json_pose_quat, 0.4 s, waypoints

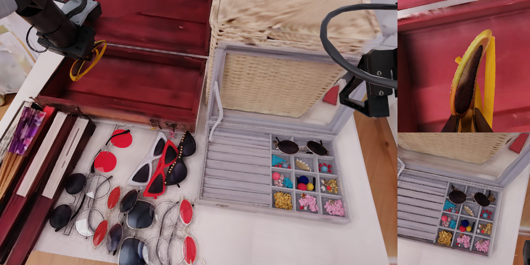R 275 -313 309, 46 5 -89, 10 -100 0, 98. L 533 180 116, 36 -10 -93, -32 -95 -2, 10. Camera 72 -54 552, 50 -6 -86, -2 -100 6
{"right": {"position": [0.275, -0.313, 0.309], "rotation": [0.013, -0.970, -0.047, -0.237], "gripper": 0.098}, "left": {"position": [0.533, 0.180, 0.116], "rotation": [0.019, 0.969, -0.161, 0.189], "gripper": 0.010}}

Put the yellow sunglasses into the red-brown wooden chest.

{"right": {"position": [0.276, -0.313, 0.309]}, "left": {"position": [0.538, 0.183, 0.062], "rotation": [0.033, 0.970, -0.177, 0.166], "gripper": 0.000}}
